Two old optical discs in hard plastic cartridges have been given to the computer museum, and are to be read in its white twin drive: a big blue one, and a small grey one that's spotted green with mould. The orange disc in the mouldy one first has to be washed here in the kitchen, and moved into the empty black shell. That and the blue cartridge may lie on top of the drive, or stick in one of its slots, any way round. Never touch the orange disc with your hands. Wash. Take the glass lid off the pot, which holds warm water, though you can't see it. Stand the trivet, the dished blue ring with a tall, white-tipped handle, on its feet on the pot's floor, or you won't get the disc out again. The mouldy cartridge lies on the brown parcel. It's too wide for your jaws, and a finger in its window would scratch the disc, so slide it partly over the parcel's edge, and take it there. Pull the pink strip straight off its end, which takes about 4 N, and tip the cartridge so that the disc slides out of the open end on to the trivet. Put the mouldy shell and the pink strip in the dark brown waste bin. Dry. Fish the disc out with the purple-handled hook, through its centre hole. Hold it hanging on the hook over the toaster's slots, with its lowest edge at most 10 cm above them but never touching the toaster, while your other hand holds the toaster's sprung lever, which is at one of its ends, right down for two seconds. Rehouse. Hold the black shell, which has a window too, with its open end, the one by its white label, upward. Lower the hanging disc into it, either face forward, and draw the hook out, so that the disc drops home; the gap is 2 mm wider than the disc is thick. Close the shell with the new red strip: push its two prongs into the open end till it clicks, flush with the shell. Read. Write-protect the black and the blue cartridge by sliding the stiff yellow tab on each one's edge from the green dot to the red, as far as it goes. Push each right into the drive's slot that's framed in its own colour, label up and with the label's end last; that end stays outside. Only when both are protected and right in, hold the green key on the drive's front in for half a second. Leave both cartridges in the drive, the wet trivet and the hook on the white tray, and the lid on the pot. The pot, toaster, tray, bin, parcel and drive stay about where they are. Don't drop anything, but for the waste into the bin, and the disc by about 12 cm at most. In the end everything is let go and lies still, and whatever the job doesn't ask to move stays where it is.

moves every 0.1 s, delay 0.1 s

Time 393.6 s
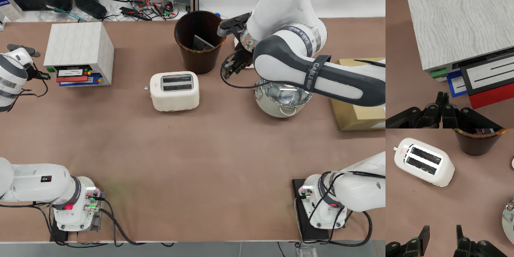C569 R533670368480598507585513552041e628591277 L332723402508591540598500479001e364593293

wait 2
L500501505
L500502510
L500503514
L500505516
L500505516
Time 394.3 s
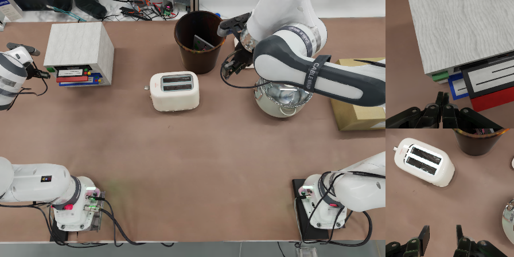C569 R533670368480598507585513552041e628591277 L332723404508591540598500479001e364594295

L501505516
L501504515
L501502514
L501502514
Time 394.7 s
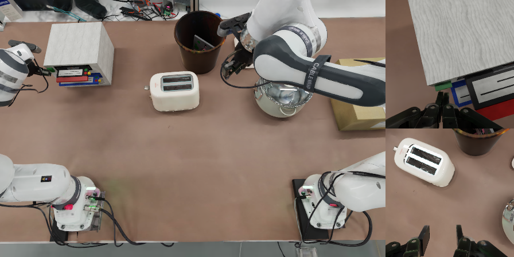C569 R533670368480598507585513552041e628591277 L332723407508591540598500479001e364595298

L502501513
L502501511
L502501509
L502501508
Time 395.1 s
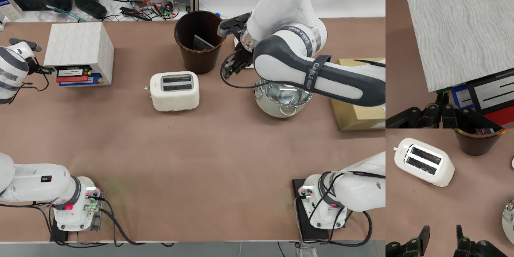C569 R533670368480598507585513552041e628591277 L331724409509592539598500478001e364595300

L502500508
L502500508
L502500508
L502500508
L502500508
L502500508
L502500508
L502500508
L502500508
L502500508
L502500508
L501500510
L501500513
L501500513
L501499513
L501499513
L501498513
L501498513
L501498513
L501498513
L501498513
L501498513
L501498513
L501498513
L501498513
L501498505
L502497497
L502496488
L503495479
L503486473
L503477469
